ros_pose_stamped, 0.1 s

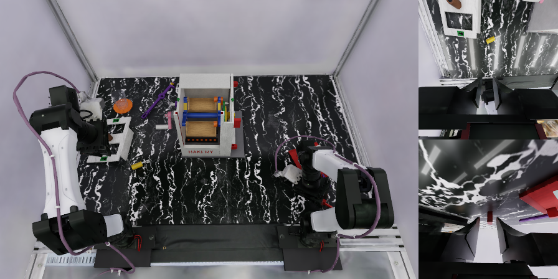R 126 -372 22, -17 -24 -96, 83 -56 0, 38. L 210 344 245, 36 -9 -93, 2 -99 11, 26. Camera -183 11 959, 52 1 -86, 0 -100 -1
right_pose: {position: {x: 0.1262, y: -0.3723, z: 0.0224}, orientation: {x: 0.873, y: 0.464, z: -0.133, w: 0.068}}
right_gripper: {position: 0.0375}
left_pose: {position: {x: 0.2101, y: 0.3445, z: 0.2450}, orientation: {x: 0.982, y: 0.018, z: 0.181, w: 0.051}}
left_gripper: {position: 0.0261}

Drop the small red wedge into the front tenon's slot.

right_pose: {position: {x: 0.1309, y: -0.3724, z: 0.0206}, orientation: {x: 0.872, y: 0.467, z: -0.126, w: 0.072}}
right_gripper: {position: 0.0373}
left_pose: {position: {x: 0.2102, y: 0.3446, z: 0.2449}, orientation: {x: 0.982, y: 0.018, z: 0.181, w: 0.051}}
left_gripper: {position: 0.0255}
